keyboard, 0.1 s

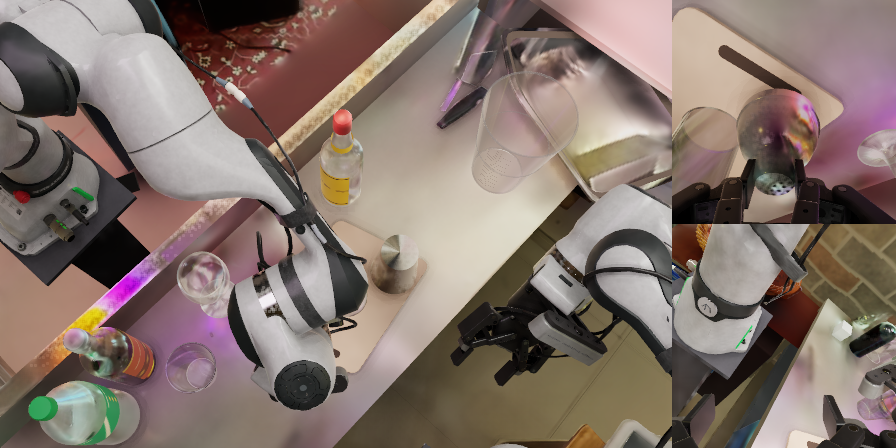R 208 992 102, -58 56 -59, -80 -54 27, 90. L -62 1116 222, -6 90 44, -99 0 -15, 36. Camera 1213, 0 95 32, 100 0 0

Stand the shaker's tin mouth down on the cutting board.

R> x1 L> f3 x36
